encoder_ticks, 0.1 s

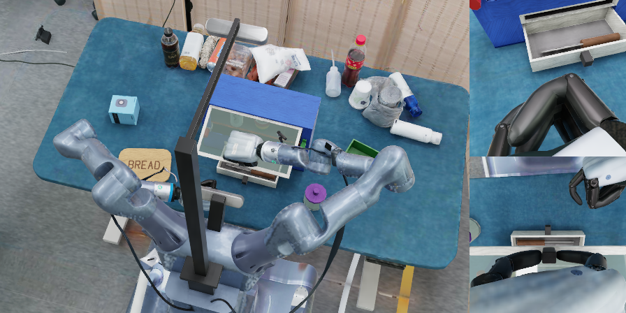R joints 55 -54 39 -124 52 -2 -169, 275 -10 224, 4 0 -100, 3 100 1, 17, tips -1 96 112, -14 115 144, -20 78 90, -37 80 83, -54 81 72. L joints -37 -86 12 -92 120 58 90, 246 80 69, 72 -15 -68, -25 -97 -5, 24, tips -1 96 119, 19 117 149, 19 79 82, 36 83 73, 54 83 67. Camera -562 -215 1787, 47 13 -87, 26 -96 0
2674,1428,2491,640,2644,2026,124,17,-1,96,112,-14,115,144,-20,78,90,-37,80,83,-54,81,72,1622,1066,2182,1004,3416,2710,3066,24,-1,96,119,19,117,149,19,79,82,36,83,73,54,83,67

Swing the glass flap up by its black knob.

2823,1526,2336,689,2661,1871,244,0,-1,96,112,-14,114,144,-20,78,90,-37,80,83,-54,81,72,1622,1066,2182,1004,3416,2710,3066,29,-1,96,119,19,116,149,19,79,82,36,83,73,54,83,67
